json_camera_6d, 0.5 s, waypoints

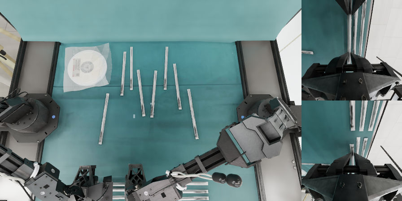R -70 311 695, -21 29 93, 0 96 -29, 7. L -199 314 700, 21 30 93, 2 95 -31, 7. Camera 796, -1 -29 -96
{"right": {"position": [-0.070, 0.311, 0.695], "rotation": [0.977, 0.062, 0.204, 0.000, 0.956, -0.294], "gripper": 0.007}, "left": {"position": [-0.199, 0.314, 0.700], "rotation": [0.976, -0.085, -0.198, 0.020, 0.951, -0.307], "gripper": 0.007}}

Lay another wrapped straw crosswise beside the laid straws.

{"right": {"position": [-0.069, 0.318, 0.722], "rotation": [0.980, 0.054, 0.190, 0.003, 0.958, -0.286], "gripper": 0.006}, "left": {"position": [-0.197, 0.317, 0.721], "rotation": [0.977, -0.073, -0.202, 0.011, 0.957, -0.289], "gripper": 0.005}}
